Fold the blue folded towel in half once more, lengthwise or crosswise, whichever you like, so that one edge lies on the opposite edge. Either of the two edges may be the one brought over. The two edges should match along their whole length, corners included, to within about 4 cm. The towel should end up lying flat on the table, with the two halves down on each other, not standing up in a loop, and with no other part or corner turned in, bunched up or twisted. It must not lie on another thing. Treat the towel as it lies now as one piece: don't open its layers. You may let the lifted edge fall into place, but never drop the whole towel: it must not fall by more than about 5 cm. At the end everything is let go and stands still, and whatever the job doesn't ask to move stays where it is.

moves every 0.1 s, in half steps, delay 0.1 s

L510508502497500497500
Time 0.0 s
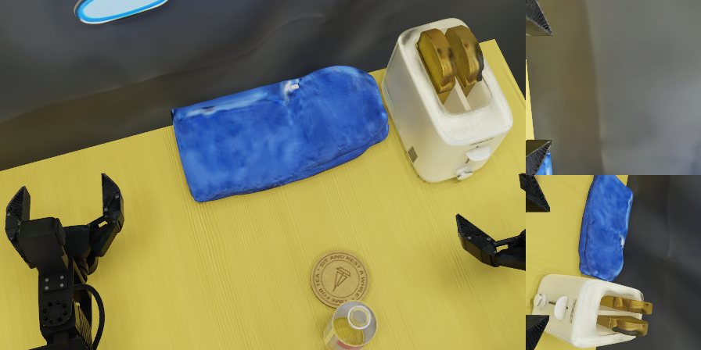C568 R581718333455557569584501554108e615708214 L433722341481527594598501519108e469716200

L519514507493500496500
L542522515487500493500e485498517
L557530521484500490500e485496527
L549524519487502493500
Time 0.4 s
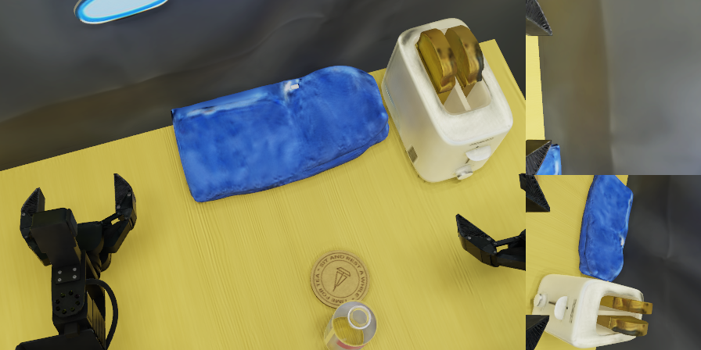C568 R581718333455557569584501554108e615708214 L438727342482535592598498520108e468716203

L549524519486502490500
L555532518483500487500e500496539
L563532522483500487500e497494543
L541522517487502493500
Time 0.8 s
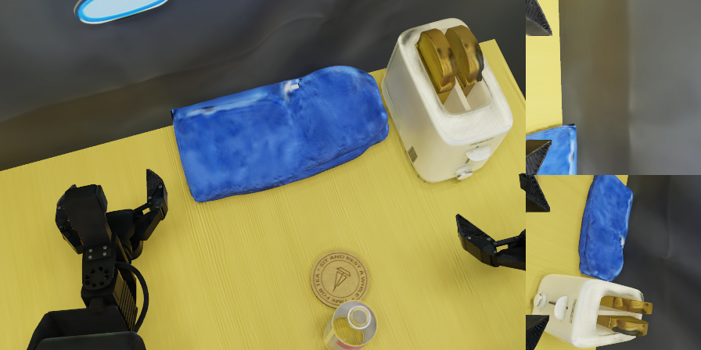C568 R581718333455557569584501554108e615708214 L449734345485547587598493521108e469715210

L543522517488502491500
L551532519484500490500
L561534522485500488500e507490545
L541518517490500491500e487490528
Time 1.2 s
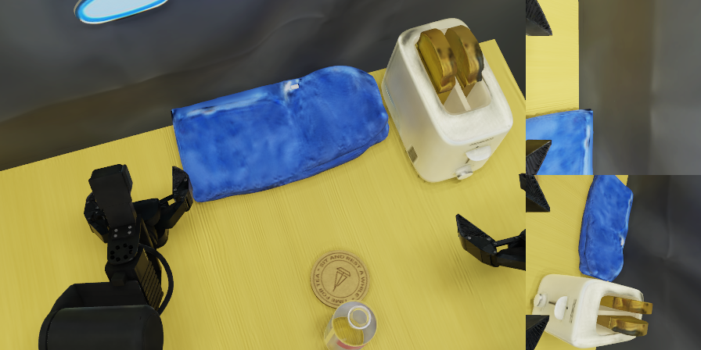C568 R581718333455557569584501554108e615708214 L459740348489557581597488522108e472714217

L526516511491500496500
L528518511491500496500
L536518511489502493500
L526514511491500494500e486490521
